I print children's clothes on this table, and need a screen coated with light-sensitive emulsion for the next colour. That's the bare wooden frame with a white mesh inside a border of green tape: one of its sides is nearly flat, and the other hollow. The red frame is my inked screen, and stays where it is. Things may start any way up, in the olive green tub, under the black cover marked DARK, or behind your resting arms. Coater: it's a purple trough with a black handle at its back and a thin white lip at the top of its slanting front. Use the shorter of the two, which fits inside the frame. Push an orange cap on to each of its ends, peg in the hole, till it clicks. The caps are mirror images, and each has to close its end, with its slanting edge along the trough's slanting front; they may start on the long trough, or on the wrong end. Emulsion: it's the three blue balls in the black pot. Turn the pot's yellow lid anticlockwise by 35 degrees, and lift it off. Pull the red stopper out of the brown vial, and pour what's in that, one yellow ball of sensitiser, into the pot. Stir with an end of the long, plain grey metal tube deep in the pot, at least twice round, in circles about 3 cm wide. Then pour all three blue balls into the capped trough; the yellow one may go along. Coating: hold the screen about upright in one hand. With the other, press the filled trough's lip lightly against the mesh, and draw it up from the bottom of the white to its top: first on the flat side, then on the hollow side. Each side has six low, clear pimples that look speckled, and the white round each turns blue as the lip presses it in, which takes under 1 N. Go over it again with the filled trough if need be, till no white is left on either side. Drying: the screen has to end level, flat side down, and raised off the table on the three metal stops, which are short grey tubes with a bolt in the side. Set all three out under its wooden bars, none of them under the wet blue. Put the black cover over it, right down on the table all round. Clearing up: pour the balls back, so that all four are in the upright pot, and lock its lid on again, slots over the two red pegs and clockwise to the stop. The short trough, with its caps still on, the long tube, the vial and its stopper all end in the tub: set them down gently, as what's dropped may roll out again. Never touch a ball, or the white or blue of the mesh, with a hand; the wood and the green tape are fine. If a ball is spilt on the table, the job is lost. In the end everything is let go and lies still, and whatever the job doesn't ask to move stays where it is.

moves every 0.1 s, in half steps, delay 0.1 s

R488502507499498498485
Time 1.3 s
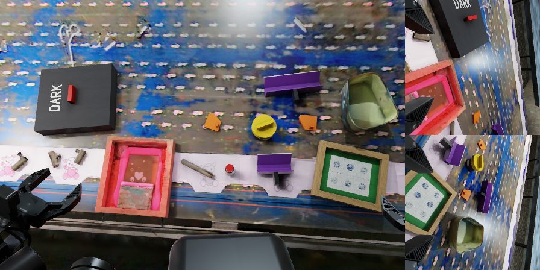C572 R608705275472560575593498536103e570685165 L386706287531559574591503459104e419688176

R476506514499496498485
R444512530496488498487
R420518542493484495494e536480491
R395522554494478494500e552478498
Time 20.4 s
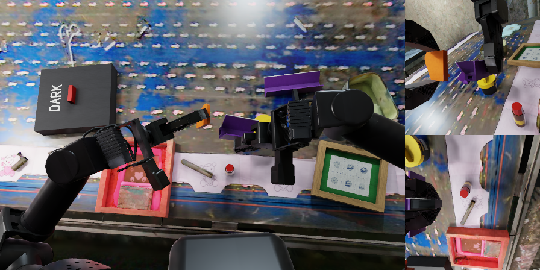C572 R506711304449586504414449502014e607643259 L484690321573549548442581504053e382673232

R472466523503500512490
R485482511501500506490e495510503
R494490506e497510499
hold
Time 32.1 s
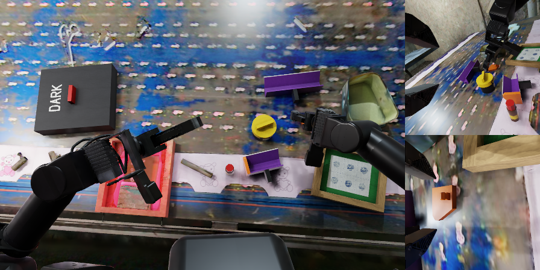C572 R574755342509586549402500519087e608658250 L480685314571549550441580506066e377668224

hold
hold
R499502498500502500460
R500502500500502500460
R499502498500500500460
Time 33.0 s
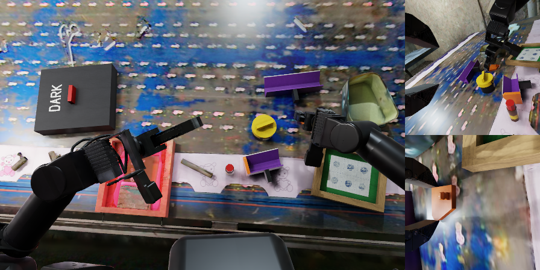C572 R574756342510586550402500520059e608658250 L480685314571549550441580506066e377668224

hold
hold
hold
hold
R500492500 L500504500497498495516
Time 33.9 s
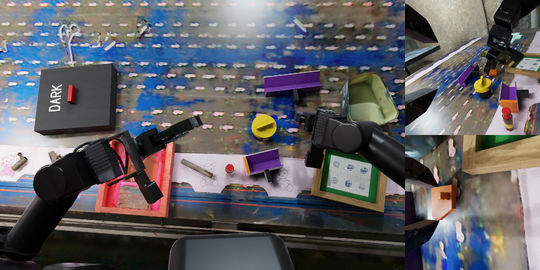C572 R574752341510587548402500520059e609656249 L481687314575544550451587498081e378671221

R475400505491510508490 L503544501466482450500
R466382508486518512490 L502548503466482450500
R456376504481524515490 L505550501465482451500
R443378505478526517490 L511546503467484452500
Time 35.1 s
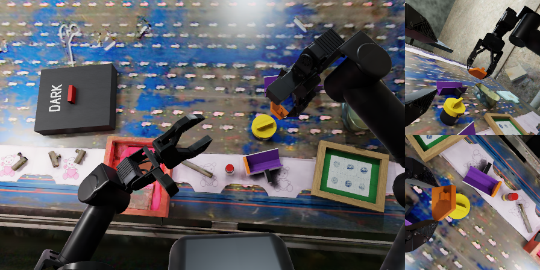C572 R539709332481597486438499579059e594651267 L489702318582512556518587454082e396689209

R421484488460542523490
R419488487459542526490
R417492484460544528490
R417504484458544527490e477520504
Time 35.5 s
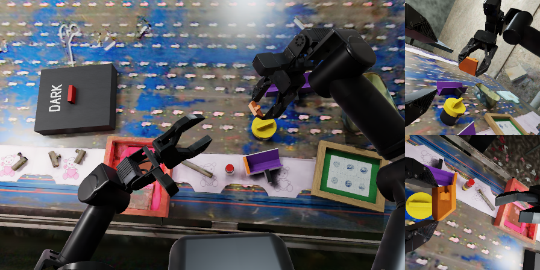C572 R522706328456584468465516592059e587653271 L489702318582512556518587454082e396689209

R416510482458542527490e478524501
R429518486462538522490
R434518485466534522490
R451514491477526516490
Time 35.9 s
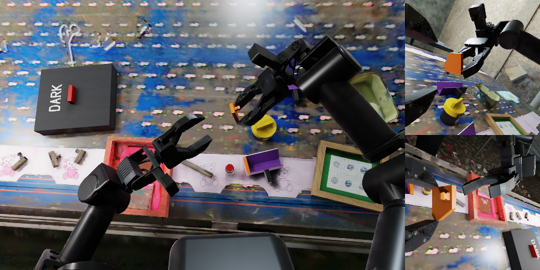C572 R506708325432563463487539591059e583658270 L489702319582512556518587454082e396689209

R468508493485516511490
R485500497494508506490
R493498500
R497496502
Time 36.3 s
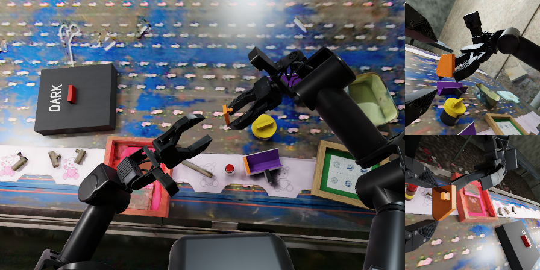C572 R501710323425556465494547588059e582662269 L489702319582512556518587454082e396689210

R498496504
R498496504
R498496504
R497496502
R499498503
R499498503
R499496503
R499496503
R499498503
R499498503
R499496503 L517502513
R499496503 L531504526
R499498503 L549500536
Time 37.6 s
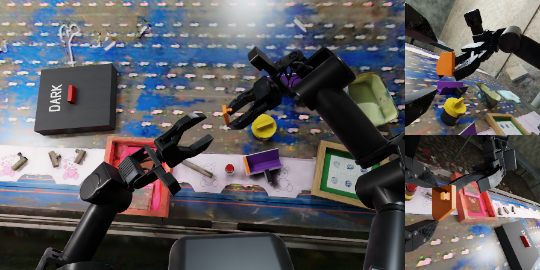C572 R501710323424555465494547588059e582662269 L491703320582513556518587454082e398690211

R499498503 L557500543
R499496503 L547496533
R499496503 L528494521
R499498503 L512498509
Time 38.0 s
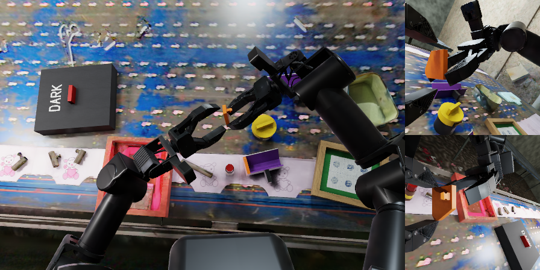C572 R501710323424555465494547588059e582662269 L500704327582513556518587454082e405694218

R499498503 L504500502
R499496503
R499496503
R499498503
R499498503
R499496503
R499496503
R499498503
R499498503
R499496503
R499496503
R499498503
R499498503 L500498500500500500460
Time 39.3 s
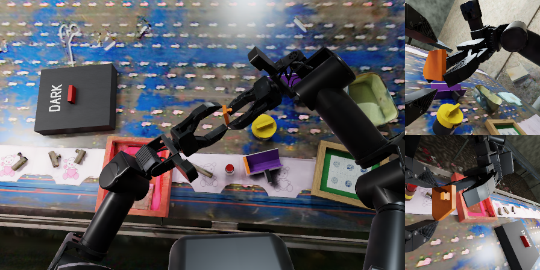C572 R501710323424555465494547588059e582662269 L501704327582512556518587454082e406695219

R499496503 L500498500500500500460
R499496503 L500500500500500500460
R499498503 L500500500500500500460
R498496501 L500500500500500500460
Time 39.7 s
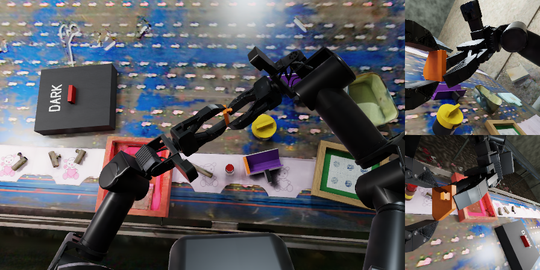C572 R501710323424556465494547588059e582662269 L501703328582512556518587454054e406695219

R497496502 L500500500500500500460
R497496502 L500500500500500500460
R499496503
R499496503
R499496503
R498496501
R498496501
R497498502
R497496502
R498496501
R498498501
hold
R499496503
R499496503
R498498501
R498498501500500500526
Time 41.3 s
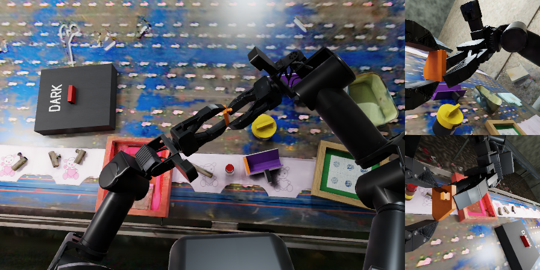C572 R501710323424556465494547588059e582662269 L501703328582512556518587454054e406695219

R499498503500500500526
R499498503500500500523
R498498501500500500511
hold
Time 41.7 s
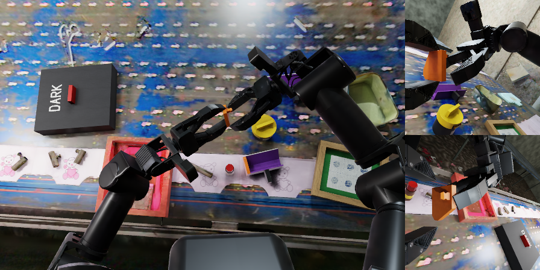C572 R501710323424555465494547588083e582662269 L501703328582512556518587454054e406695219

hold
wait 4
R505494504 L495504496
R511490507 L490508494
R527482514 L472520488498500497490
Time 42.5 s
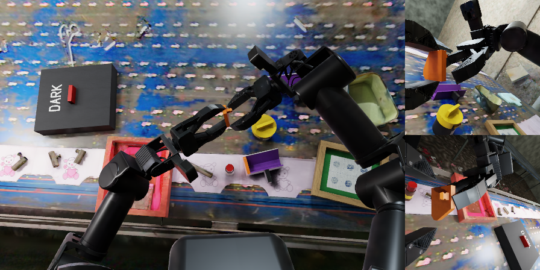C572 R501709324424555465494547588084e582662269 L500704327582512556519587455054e405694219

R539476519 L459528482495500496490
R549474520503496501500 L441534479482498489490
R551474517504492500500 L432530475473498481490
R548492500513478499500 L422530469459498473490
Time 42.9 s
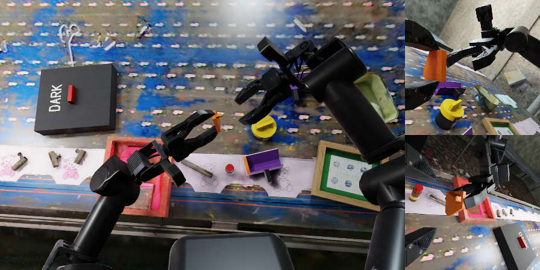C572 R508704326425555463491547588084e583659270 L492707324583509556526582448054e401692215

R544504484521464500500 L416526468450498466490
R536524463527450498500e503484505 L414524467448498463490
R533536453531440498500e501488506 L414524467446498462490
R536542447533434497500 L414524464446498462490
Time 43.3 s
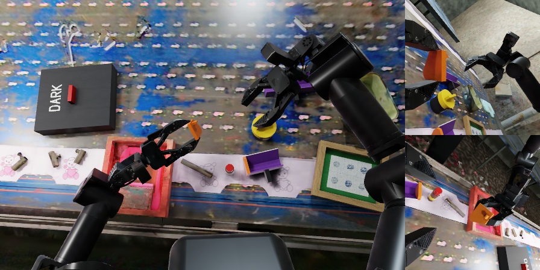C572 R515705321438562452463531588084e584656271 L475710318584506554544549425054e395688208

R533542446533434497500 L414524464446498462490e479476456
R528540445532434500500 L423524466449498465490e483476459
R526542441532434500500 L430518471454496469490
R530542444531434498500 L452516477467498480490
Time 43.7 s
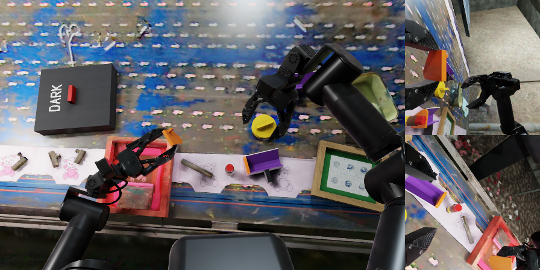C572 R521713310464575445425511565084e584656271 L458712312584501554554504416054e390683202

R531538445534434499500 L471510482481500488490
R532538447534432499500 L487506489490502494490
R531536445532432500500e527484491 L495504496
R527542443531436501500e530482492
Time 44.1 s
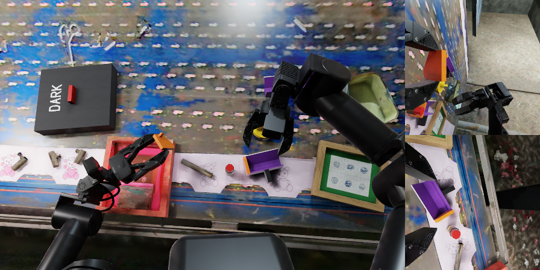C572 R527721299489589455403500523084e587656269 L453714310584501554553489416054e387680199

R532540447531438498500
R523544456522452499500
R515548461514466501500
R510542473504484500500e508492498
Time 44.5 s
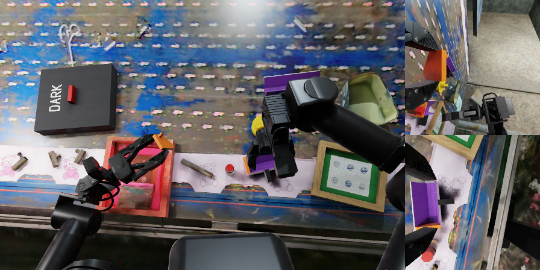C572 R532730291504596473401500484084e592654267 L453714310584501554553489416054e387679199

R505530481500494500500e503484505
R509514499
R504504500
hold
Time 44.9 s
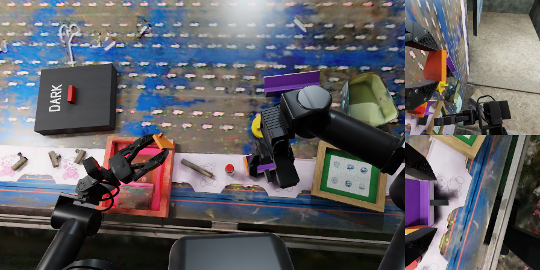C572 R533735288505597475402500479084e592653267 L453714310584501554553488416054e387679199

hold
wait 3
R503506498500500500460
R503510498500500500460
R504518495500500500464
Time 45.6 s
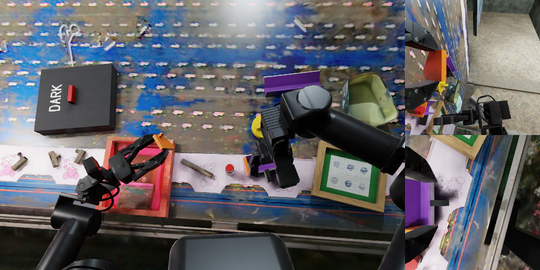C572 R533735288505597475402500479069e592653267 L453714310584501553553488416054e387679199

R505524493499500498482e499498503
R506540490497500499494e494504501
R506550494
R503556489
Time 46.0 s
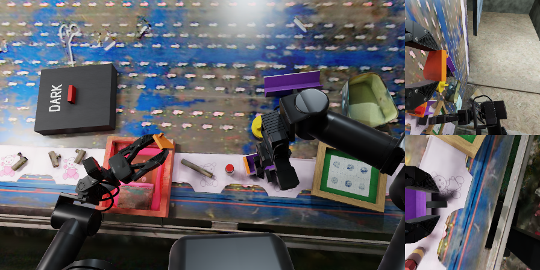C572 R534741288506597475402500479043e592654267 L453714310584501553553488416054e387679199

R502560483
R501544486
R499526487
R497512495
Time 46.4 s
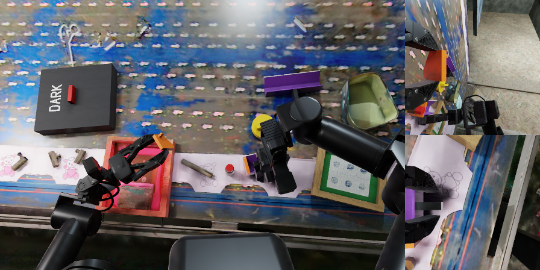C572 R535751286506597475402501479043e590658266 L453714310584501553553488416054e387679199

R498504497
R498502497
R500502496
R500502496
R498502497
R498502497
R500502496
R500502496
R498502497
R498502497
R500502496
R500502496
R498502497500500500460
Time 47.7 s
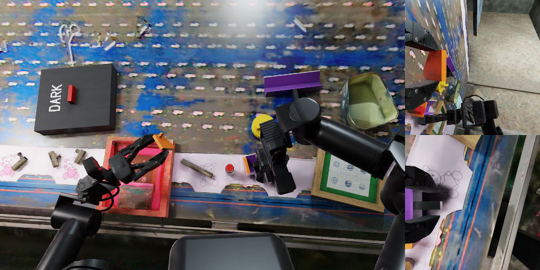C572 R534751286506597475402500479043e590659266 L453714310584501553553488416054e387679199

R498502497500500500460
R500502496500500500467
R501502497500500500486
R501502497500500500486
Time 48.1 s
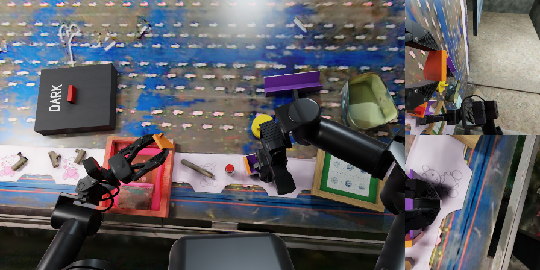C572 R534751286506597475402500479014e590659266 L453714310584501553553488416054e387679199

R501502497500500500486
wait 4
R499494498 L511502498
R499486498 L523502496
R498468501498502501490 L552504493
R499454505499504503490 L576504491
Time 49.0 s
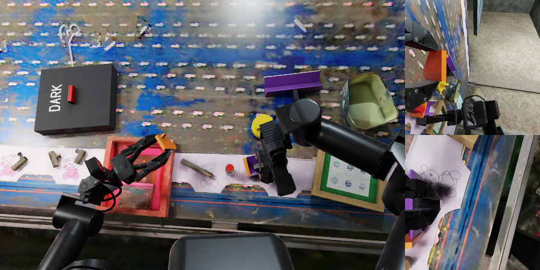C572 R534750284506596474402500479014e591658266 L456715309584502553553489416054e388680199

R489444518501514513490 L595502489
R481440523500522523490 L604502488e549536488
R472440532498536536490 L598496494e549536493
R463444535497544543490 L583486503
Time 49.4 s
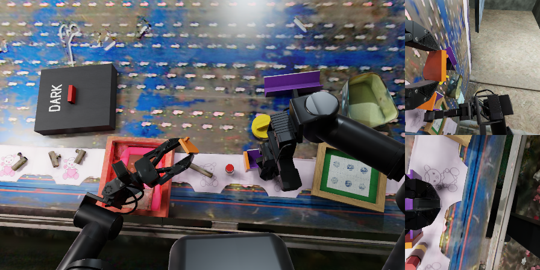C572 R531740286490596472401487492014e597655263 L474717307585503553553489416054e394685198

R464448537497550546490 L559482510
R462448534493550548490e546514443 L542482513
R464448534493550548490e541518439 L524484514
R462450534494550550490 L515486510
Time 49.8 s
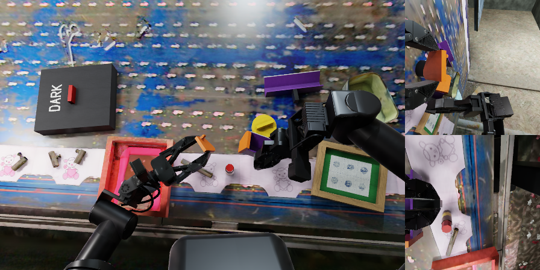C572 R522728294450584480415455527014e607655253 L485715308585502553553488416054e398689198

R462450531494550550490 L507492508
R464450530491550549490 L505496504
R463450528491550549490 L502498503
R463452528493548548490
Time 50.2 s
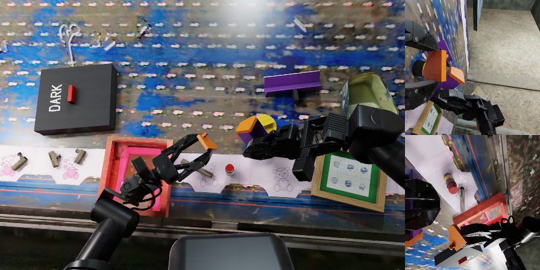C572 R513717302419559502452432555014e613657241 L486714309585502553553488416054e399689199

R464452526493548548490
R462452527491548549490
R461452525491548549490e499534454
R460452523491548549490e489544458
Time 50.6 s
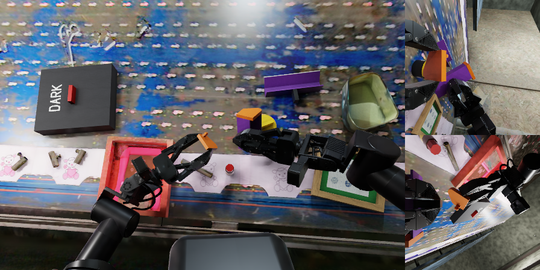C572 R506707310410528533501426567014e616660232 L486713309585501553553488416054e399689199

R457450522492548551490
R456450523492546551490
R458454520492542546490
R462456518495538542490
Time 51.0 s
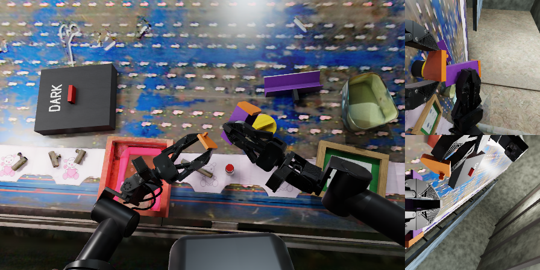C572 R499697317423501564550438561014e612670226 L486713309585501553553488416054e399689199

R472466512496526530490
R479476508498514520490
R492484507499506510490e481522490
R497492502e491512492
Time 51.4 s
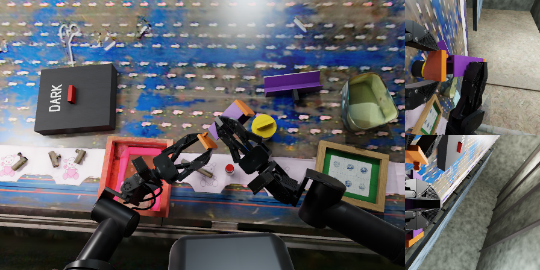C572 R494692319435489576569450552014e605678224 L486713309585501553553488416054e399689199

R501496502
R498492501
R499492503
R499492503
R498492501
R498492501
R498492501
R498492501
R498492501
R499494503
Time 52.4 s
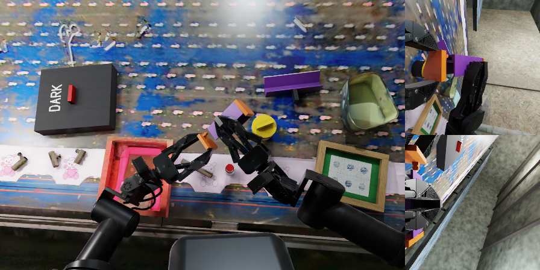C572 R494692319436489576570451552014e604679223 L486713309585501553553488416054e399689199

R499496503
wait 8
L503500501
L508498502
L512496505500498500490
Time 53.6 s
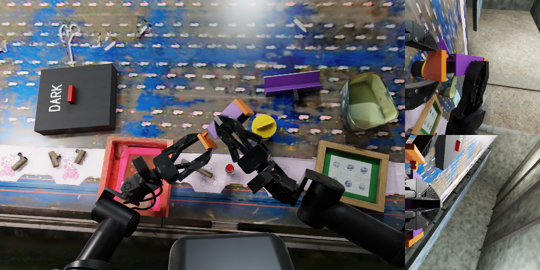C572 R494691320436489576570451552014e604680223 L487714309584502553553488416054e399689200

L513494506
L514492504
L513490506
L514488508
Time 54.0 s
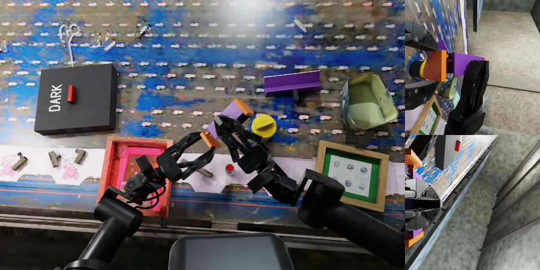C572 R494691320436489576570451552014e604680223 L489713310584502554554488417054e400690200

L514486508
L515486510
L518486511
L513488506
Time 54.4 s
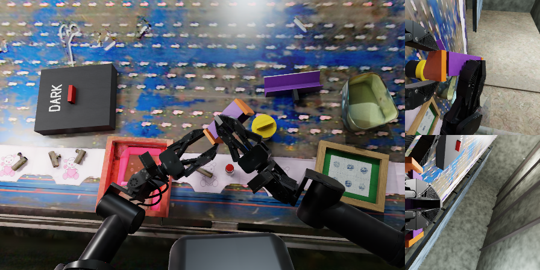C572 R495691320436489576570451552014e604679223 L491711312584502554554488417054e401691202

L506492503
L502498499
L501498497
hold
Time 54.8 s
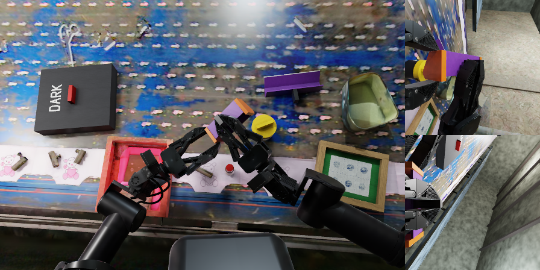C572 R495691320436489576570451552014e604679223 L492710313584502554554488417054e401691203

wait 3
L501498497500500500514
L501498497500500500514
L499498498500500500513
L498502501498500501506
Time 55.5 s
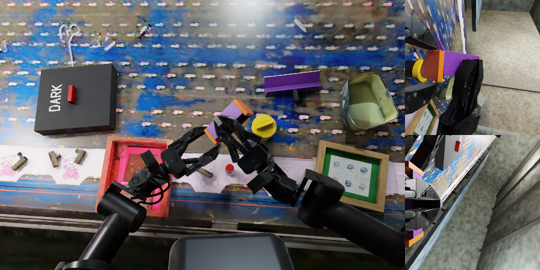C572 R494691319436489576570452552014e604680223 L493710313584501554554488417063e401691202

hold
hold
hold
hold
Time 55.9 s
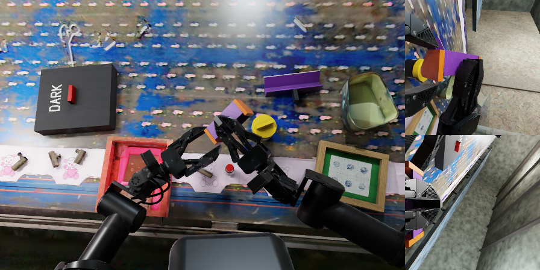C572 R494691319436489576570452552014e604680223 L493710312584502554554488417067e401691202

hold
hold
L493500495
L488500491
L473502481
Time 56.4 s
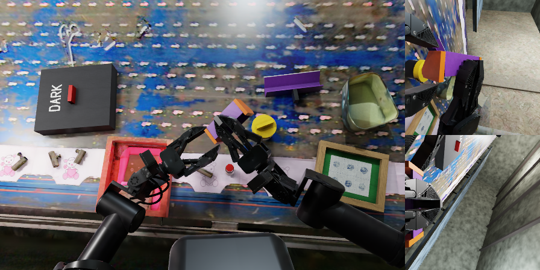C572 R494691320436489576570451552014e604679223 L492710312584502554554488417067e400690202

L462502471
R504506495501496495490 L455504466
R507510492503490489490 L451504464
R519522485504476475490 L462504471
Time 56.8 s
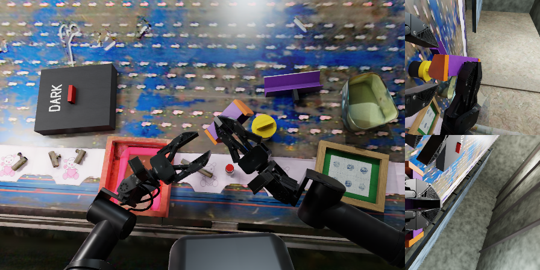C572 R494692319434490574568450554014e606678223 L484709308584502555554488417067e396687197

R526530478505464465490 L474506478
R540538477509458456490 L488504486e503496485
R542542473509454451490 L496502493e506500490
R548542475510452450490
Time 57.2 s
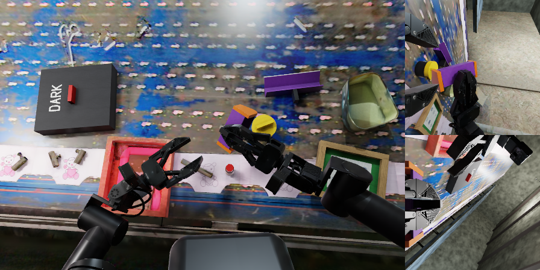C572 R499700312415508553535434566014e613668226 L479710304584502554554488417067e394684194

R546540476511452452490
R545542478509452451490e501480530
R544540477509452451490e493490536
R542534480511454455490
